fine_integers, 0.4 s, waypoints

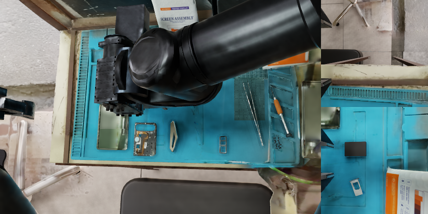R 284 -19 48, 0 0 -100, 0 -100 0, 40. L 257 253 93, 0 0 -100, 0 -100 0, 77. Camera 145 -197 726, 18 23 -96, 3 -97 -23
28357,-1857,4800,31368,57,-74,4015,25702,25257,9312,31370,-40,-8,7741

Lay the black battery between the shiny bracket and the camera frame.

32389,312,4313,31414,35,26,4088,25702,25265,9306,31371,-39,2,7822
